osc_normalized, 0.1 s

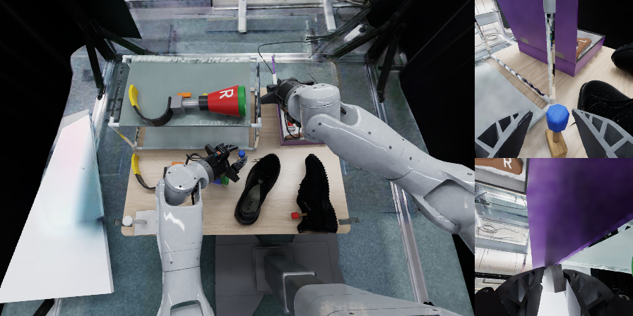R 586 87 250, 76 22 -61, -31 95 -4, 21. L 418 191 100, 55 -65 -53, -76 -65 0, 41. Camera 165 202 792, 32 0 -95, -1 -100 0

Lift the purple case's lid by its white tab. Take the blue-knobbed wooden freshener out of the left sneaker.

[0.000, 0.000, 0.000, 0.000, 0.000, 0.000, 0.49, 0.000, 0.000, 0.000, 0.000, 0.000, 0.000, -0.07]
